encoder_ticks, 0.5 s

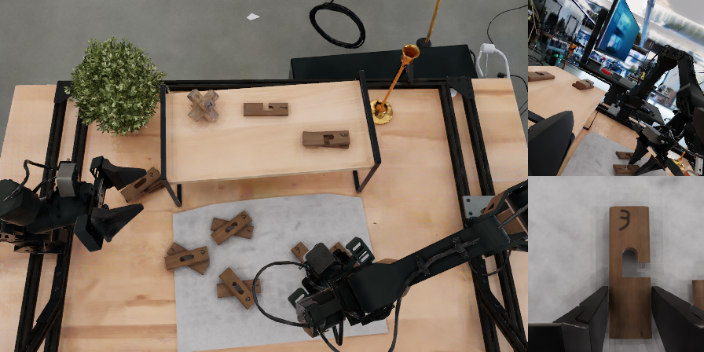R joints 24 112 68 -39 25 72, -73 -95 23, 36 26 -90, 64 -77 4, 28. L joints 3 0 1 9 -10 -26, 35 226 226, 21 -97 16, -88 -11 46, 80. Camera -201 26 926, 35 -2 -94, -2 -100 1
2321,3322,2824,1607,2334,2863,28,2081,2048,2058,2147,1933,1752,80

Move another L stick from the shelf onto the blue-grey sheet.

2321,3334,2813,1629,2335,2862,0,2081,2048,2058,2147,1933,1752,80
